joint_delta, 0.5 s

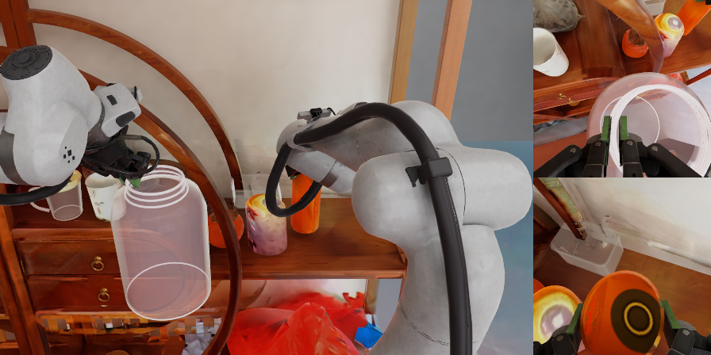R joints 26 -8 -16 -132 33 166 -40, 634 -194 182, 65 28 -71, 39 -92 0, 75. L joints -6 -64 -11 -144 -13 116 2, 323 160 336, 56 -17 -81, -22 -97 5, 8. Camera -520 -84 802, 88 -1 -48, -1 -100 0

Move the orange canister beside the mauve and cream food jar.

R484426528406464532535475 L500500500500500500500492
